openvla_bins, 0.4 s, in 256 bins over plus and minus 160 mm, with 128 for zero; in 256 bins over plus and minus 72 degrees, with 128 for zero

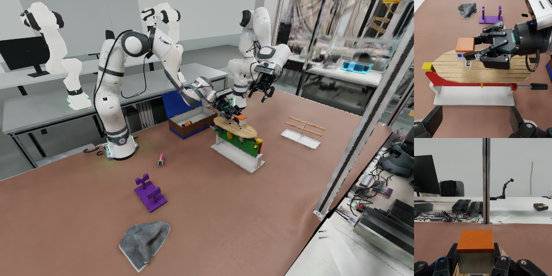R 179 -105 1049, 66 61 -43, -73 38 -57, 47. L 285 -226 1129, -50 87 3, -69 -42 59, 85. Camera 775, 0 -82 -58

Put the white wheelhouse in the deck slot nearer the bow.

128 128 127 128 128 128 102 128 128 128 128 128 128 254
